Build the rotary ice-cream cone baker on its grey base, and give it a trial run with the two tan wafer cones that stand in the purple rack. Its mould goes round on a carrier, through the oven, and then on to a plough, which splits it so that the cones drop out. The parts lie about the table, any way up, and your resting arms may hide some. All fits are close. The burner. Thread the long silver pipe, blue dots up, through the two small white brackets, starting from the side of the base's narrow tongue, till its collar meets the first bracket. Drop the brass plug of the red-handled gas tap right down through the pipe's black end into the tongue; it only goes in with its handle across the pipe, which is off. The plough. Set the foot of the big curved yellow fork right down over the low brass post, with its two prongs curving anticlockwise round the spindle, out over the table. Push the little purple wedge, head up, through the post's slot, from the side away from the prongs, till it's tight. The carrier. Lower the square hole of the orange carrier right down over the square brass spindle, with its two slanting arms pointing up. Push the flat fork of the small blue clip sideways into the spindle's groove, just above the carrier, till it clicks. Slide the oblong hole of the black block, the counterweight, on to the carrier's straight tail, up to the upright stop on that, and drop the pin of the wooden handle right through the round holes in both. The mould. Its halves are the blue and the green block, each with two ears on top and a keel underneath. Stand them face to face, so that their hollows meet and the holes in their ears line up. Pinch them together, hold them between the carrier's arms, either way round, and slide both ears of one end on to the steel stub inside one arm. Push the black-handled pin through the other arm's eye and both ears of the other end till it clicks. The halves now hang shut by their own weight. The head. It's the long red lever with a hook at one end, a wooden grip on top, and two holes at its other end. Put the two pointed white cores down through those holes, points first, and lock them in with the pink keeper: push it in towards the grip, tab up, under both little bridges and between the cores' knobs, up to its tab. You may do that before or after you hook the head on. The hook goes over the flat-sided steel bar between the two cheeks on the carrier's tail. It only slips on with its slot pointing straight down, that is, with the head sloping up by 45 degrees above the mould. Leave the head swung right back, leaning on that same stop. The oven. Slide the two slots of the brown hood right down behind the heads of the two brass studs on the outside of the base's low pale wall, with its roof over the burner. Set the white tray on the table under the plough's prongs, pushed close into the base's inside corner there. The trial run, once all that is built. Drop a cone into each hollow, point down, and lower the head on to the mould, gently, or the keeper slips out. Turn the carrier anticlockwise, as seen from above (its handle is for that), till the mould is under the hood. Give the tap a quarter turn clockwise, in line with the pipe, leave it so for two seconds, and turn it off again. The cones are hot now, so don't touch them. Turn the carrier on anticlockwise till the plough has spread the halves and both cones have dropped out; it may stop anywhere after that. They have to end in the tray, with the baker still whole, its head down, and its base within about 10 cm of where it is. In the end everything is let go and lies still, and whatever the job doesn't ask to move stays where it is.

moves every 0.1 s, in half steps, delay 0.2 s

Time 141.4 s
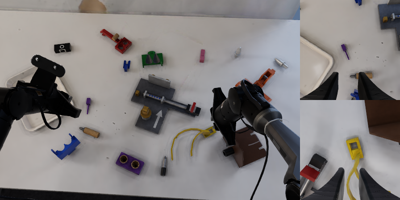C564 R546693324492599512521513403017 L443660332516588545588508453024

R534458492514474495500 L577500548503514490500
R534460492512474493500 L573500546503514488500
R534462490514474491500 L576502542503514488500
R533462488514474491500 L580504540503514488500
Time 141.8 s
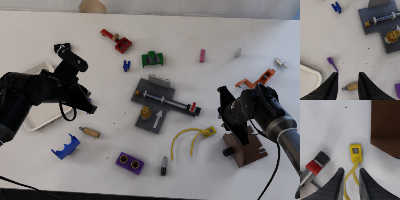C564 R550687324492598519535520409017 L455662336524589539578507437024

R533462488514476491500 L580506538503512488500
R531462488514476491500 L582508534503512488500
R531462488513474489500 L586510532501514488500
R531464486513474489500 L586510530501514488500
